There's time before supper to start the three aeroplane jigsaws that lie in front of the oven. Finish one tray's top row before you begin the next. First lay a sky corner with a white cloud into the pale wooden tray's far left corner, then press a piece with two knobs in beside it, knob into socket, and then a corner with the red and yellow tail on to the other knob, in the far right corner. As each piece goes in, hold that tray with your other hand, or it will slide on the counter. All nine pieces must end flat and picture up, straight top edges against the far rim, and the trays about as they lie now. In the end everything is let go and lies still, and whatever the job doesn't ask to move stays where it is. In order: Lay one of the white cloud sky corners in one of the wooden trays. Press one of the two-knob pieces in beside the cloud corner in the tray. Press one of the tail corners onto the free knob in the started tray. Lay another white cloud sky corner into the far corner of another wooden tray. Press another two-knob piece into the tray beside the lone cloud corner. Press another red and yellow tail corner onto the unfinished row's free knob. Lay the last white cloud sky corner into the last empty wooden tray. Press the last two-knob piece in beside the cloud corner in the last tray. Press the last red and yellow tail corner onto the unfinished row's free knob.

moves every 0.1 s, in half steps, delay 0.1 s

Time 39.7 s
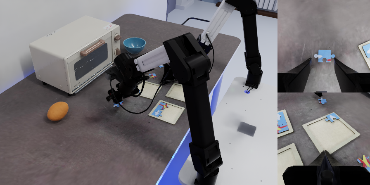C538 R530689509431557456446501584000 L485685475467588534574502567045

L506504503
L505502504
L505502504
L505502504
L505502504
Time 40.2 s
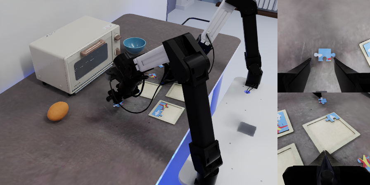C538 R530689509431557456446501584000 L486685475468589533574501567045

L505502504
hold
hold
hold
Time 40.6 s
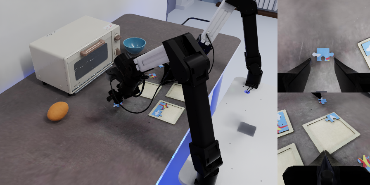C538 R530689509431557456446501584000 L486686476469589534574501567045

hold
L511496515498492497500
L522490526496486493500
L546490547490472487500
L560496560485460481500
L567504560484456480500
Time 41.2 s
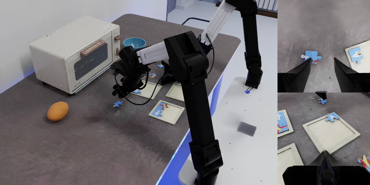C538 R530689509431557456446501584000 L494683487471592527565498576045

L564512551481454479500
L548514535482460485500
L539516524484468488500
L521512509489478493500
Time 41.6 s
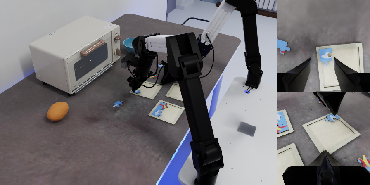C538 R530689509431557456446501584000 L505686498477596514546498589045

L510508501491486496500
L501504495493492500500
L500502493496496500500
L499502491
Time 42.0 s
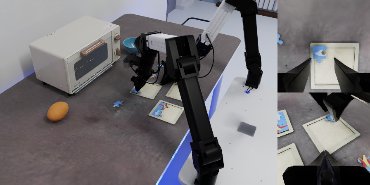C538 R530689509431557456446501584000 L506687499479597511540499592045

L498502492
L496500493
L496500493
L497500495
L497500495
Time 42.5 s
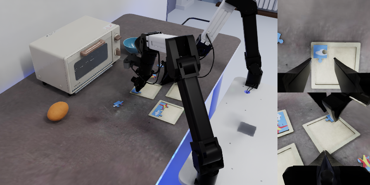C538 R530689509431557456446501584000 L506687498479597510540500592045

hold
hold
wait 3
L498496501502500503500
L498492501504500507500
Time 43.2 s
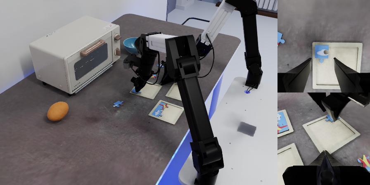C538 R530689509431557455446501584000 L506687498478597509540501592045

L495486503511502512500
L494480506515502514500
L493480511515502514500
L494486510512502514500
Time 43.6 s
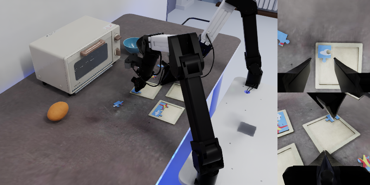C538 R530689509431557455446501584000 L505684497471595515540498592045

L498492508508502509500
L498492508506502506500
L498498508498502501500
L500502507489502497500
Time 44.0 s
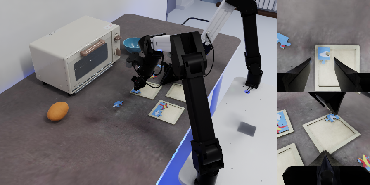C538 R530689509431557455446501584000 L504683498468593517540497592045

L501506502489502497500
L504508495494502497500
L503504498
L502502503
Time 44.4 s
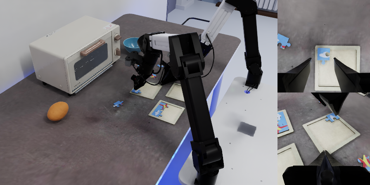C538 R530689509431557455446501584000 L504684498469594513540501592045

L502502503
L502500503
hold
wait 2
L504510502500502504500
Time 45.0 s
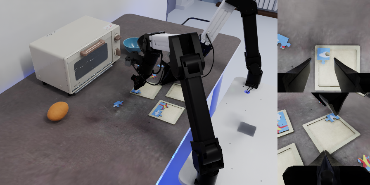C538 R530689509431557455446501584000 L505684498469594513541500591045

L504520502499502510500
L501524502499500510500
L497522502501500509500
L496522500500498507500
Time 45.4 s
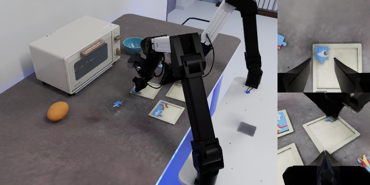C538 R530689509431557455446501584000 L506688498466593513542502591045

L496520500
L498516501
L497510499
L497508499501498502496
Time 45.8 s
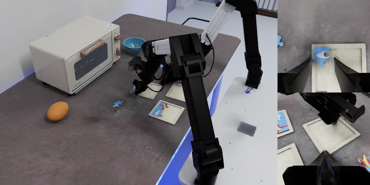C538 R530689509431557455446501584000 L505691498464592513542504591045

L497506499
L497506499500498500476
L498504501500498500477
L505502504502500496488
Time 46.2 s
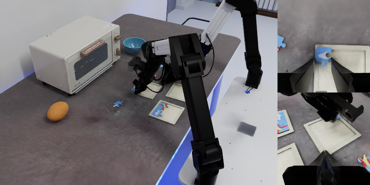C538 R530689509431557455446501584000 L504691497462592512540505591029

L507498505502502496492
L507482505502502496492
L507466505502502496493
L510468506501502490490
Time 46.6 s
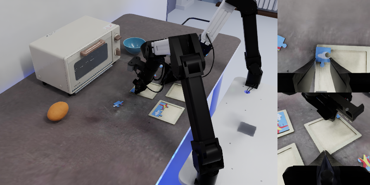C538 R530689509431557455446501584000 L505689498464592513541504591029

L505478501497500488490
L504492495493498481490
L505500493489496474490
L504500491490496475490
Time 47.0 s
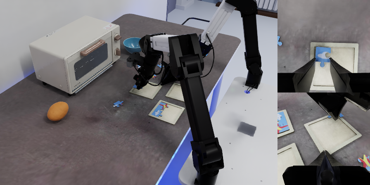C538 R530689509431557455446501584000 L507686500476596512542499591029

L504502491492496479490
L502500492495498487490
L502500492496498493490
L499498491
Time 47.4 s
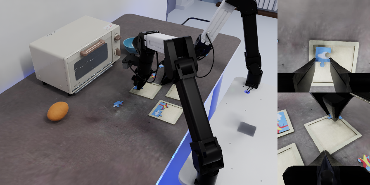C538 R530689509431557455446501584000 L508687500486598510540496591029

L495498491
L493496492
L493496492
L496498493
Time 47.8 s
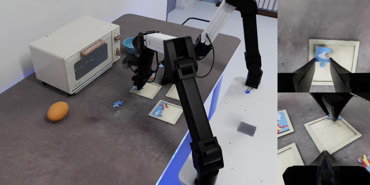C538 R530689509431557455446501584000 L507687500487599510540496592029

L498500497
hold
hold
hold
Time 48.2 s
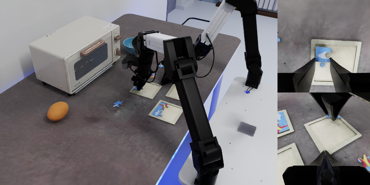C538 R530689509431557455446501584000 L507687499486599509540497592029

hold
L501508502495498496490
L504518502491496492490
L505522497490498490490
L505518493492500491490
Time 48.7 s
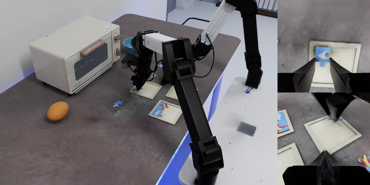C538 R530689509431557455446501584000 L507689500488599505538500592029

L502508496497500495490
L502504499
hold
hold
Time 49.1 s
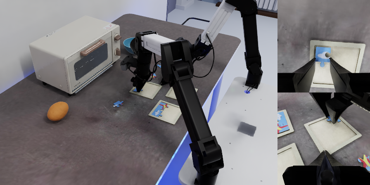C538 R530689509431557455446501584000 L507690500490599504538500593029

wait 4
R503508505502500496500 L496502498
R508518507505500493500 L489502497498500497490
R508518507505500493500 L489502497
R508518507504502491500 L488502495
R508518507504502491500 L491504496500500504490
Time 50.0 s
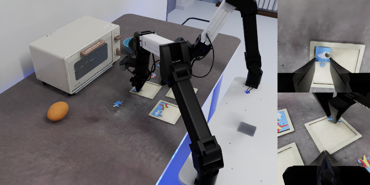C538 R530689509432557455445500583000 L506689500492600504538500592029

R509518508502504492500 L494504497502500508490
R509518508502504492500 L494504497502500511490
R508516507502504492500 L491502496501498509490
R506512506501504495500 L492500498500498507514
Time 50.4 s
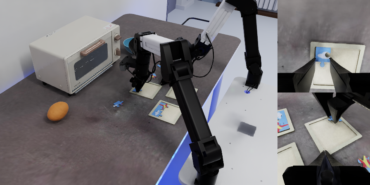C538 R530689509432558455445500583000 L506690500490599506539499592029

R503508505500504496500 L494500497499498505509
R502504503499504498500 L494488497499498505508
R498500501497504499500 L497476499501498506500
L500468500502500503508
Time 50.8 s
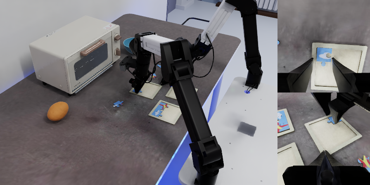C538 R530689509431557455445500584000 L505689499488599505538500592039

L501462502502500503507
L489472488505508509500
L477484472508516514500
L451490455520530526500
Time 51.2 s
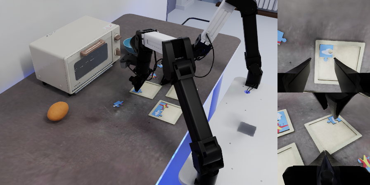C538 R530689509431557455446500584000 L506686495485599506542501591046

L429488442527540535500
L421484444531544538500
L425482451531546538500
L442486464525540532500
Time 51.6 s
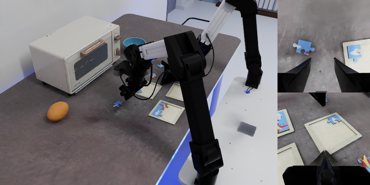C538 R530689509431557455446500584000 L493687480471593524562499578046

L454486476522534526500
L471486494518522519500
L480486502512516514500
L492488509505510504500
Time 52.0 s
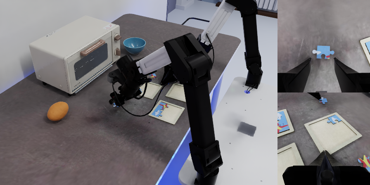C538 R530689509431557455446500584000 L487687475466587536573500568046

L495492507495504496500
L498494508497502495500
L502496503
L502494503
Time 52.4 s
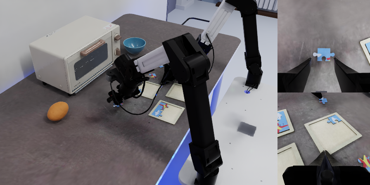C538 R530689509431557455446500584000 L486687475468588534574501567046

L499492505
L499492505
L499492505
L499494505
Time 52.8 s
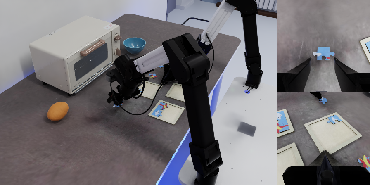C538 R530689509431557455446500584000 L486687475469589534574500567046

L499494505
L498494504
L499496503
hold
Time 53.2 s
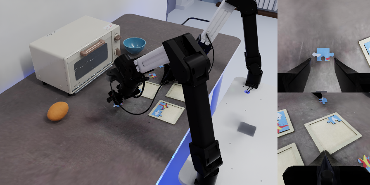C538 R530689509431557455446500584000 L486686476468588535574500567046

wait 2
L501512502
L500526504500498500500
L501536502
L502536499
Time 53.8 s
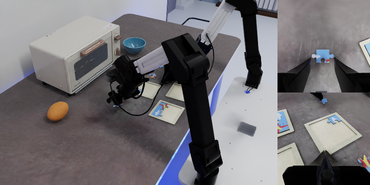C538 R530689509431557455446500584000 L486689476468588536574500567046

L500524500
L500516500
L500510500498498501495
L502510496497498499495
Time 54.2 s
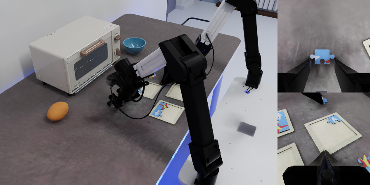C538 R530689509431557455446500584000 L486691477467587536574500567044

L504510495497498499477
L505508497498498497479
L505506497498498497489
L505502497498500497493
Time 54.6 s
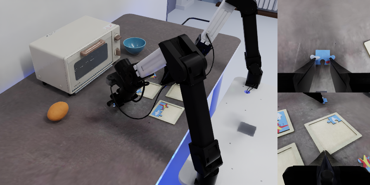C538 R530689509431557455446500584000 L485691477466587536573500568029

L505482497498500497493
L505464497498500497493
L517446518498494497490
L528440537498486497490
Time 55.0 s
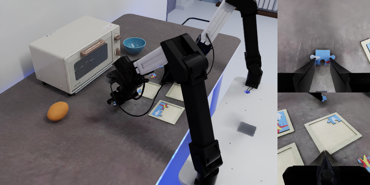C538 R530689509431557455446500584000 L487686478468588535573499568029

L556460565495474491490
L571482583493464488490
L581506587491460484490
L574516580491458484490
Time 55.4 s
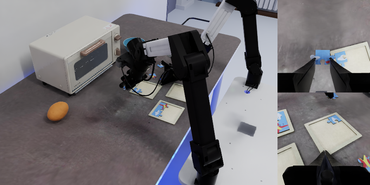C538 R530689509431557455446500584000 L500680496469591529561496579029

L552524558491464489490
L540530541491470492490
L522526522494478497490
L510518510495486499490
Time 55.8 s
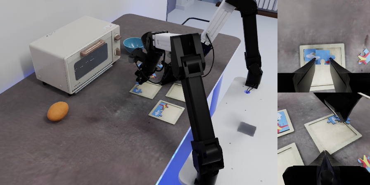C538 R530689509431557455446500584000 L510685507472594521547495588029

L498508501491492496490
L495506496486496492490
L497506490489498493490
L497506488493498495490
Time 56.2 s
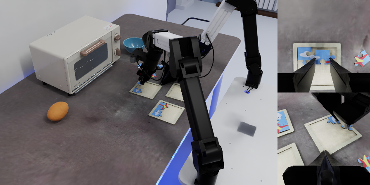C538 R530689509431557455446500584000 L511686508476596516544497590028

L495502491
L496502493
L497502495
L497502495
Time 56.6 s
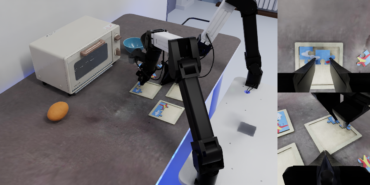C538 R530689509431557455446500584000 L510686508476596515544497590028

L497502495
L498502497
L496502498
hold
hold
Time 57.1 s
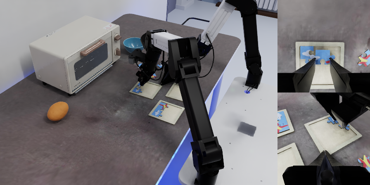C538 R530689509431557455446500584000 L510686507476596514543498590028

hold
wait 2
L498510501496500498490
L498518501493500495490
L498518497492500493490
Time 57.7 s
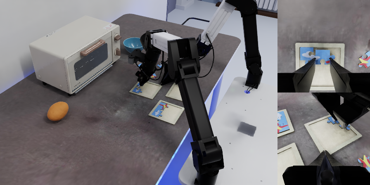C538 R530689509431557455446500584000 L509688508477596512543499590028

L500512496494500494490
L502504499
L504502500
L504502500
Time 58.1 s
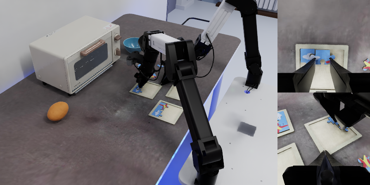C538 R530689509431557455446500584000 L509689507478597509542501591028

L504502500
L504502500
L504502500
L504502500
L504502500
L504502500
L504502500
L504502500
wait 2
R505508504502502496500 L497502499
R508516507505502493500 L493502500498500497490
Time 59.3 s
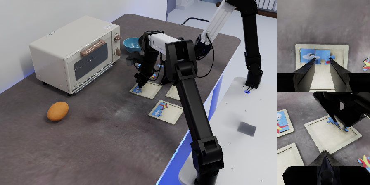C538 R530689509431557455446500584000 L509689507478597510543500590028

R509518508505502493500 L490500499
R509518508504502491500 L486502496
R509518508502502492500 L486502496501500506490
R509518508502504492500 L489502497503500512490
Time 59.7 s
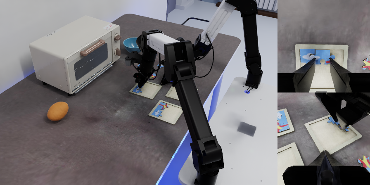C538 R530689509432557455445500583000 L509689507481598510543499590028

R508516507502504492500 L489502497503498512490
R509516508502504492500 L487502498501498513490
R506512506500504493500 L488500500501498509514
R503508505500504496500 L487500498500498507509
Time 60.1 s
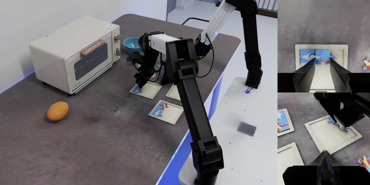C538 R530689509432557455445500583000 L509690507478597512544499590032

R502504503499504498500 L490488499501498509508
R498498501497504499500 L491474501503498510500
L492472502502498508508
L493474504502498508507
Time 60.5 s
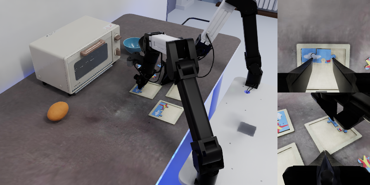C538 R530689509431557455445500584000 L509688507476596512544500590042

L494484501502498508500
L495488499501498506500
L492486502501498506500
L490486503501498506500
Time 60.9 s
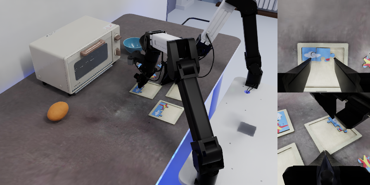C538 R530689509431557455445500584000 L509688506476596512544500590046

L492490502501498506500
L493494500501498506500
L494494501
L496490505
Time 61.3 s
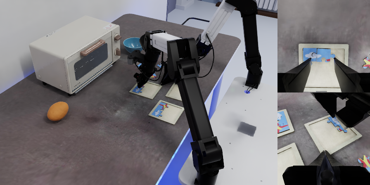C538 R530689509431557455446500584000 L508687506474596512543501590046

L498494504
hold
hold
hold
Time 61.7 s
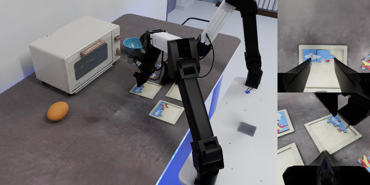C538 R530689509431557455446500584000 L508686507473596512543500590046

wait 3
L503500498499500498466
L507502496500500496466
L515502494500500493480
L522504494503500489500
